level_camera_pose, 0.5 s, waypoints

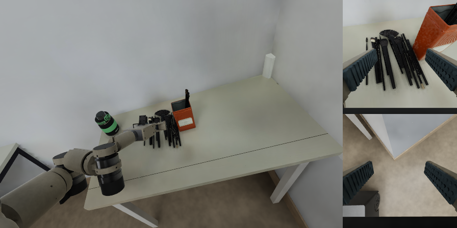R 472 827 -90, 22 91 34, 87 -2 -50, 76. L -197 505 452, 17 63 76, 98 -6 -17, 74. Base. Head 32 50. Camera 624, -18 70 69, 97 25 0
R618707227522591534587498450076 L451626363517563576598494483074 B500500500 E500500

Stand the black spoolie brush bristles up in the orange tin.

L434637360493585553599500512075
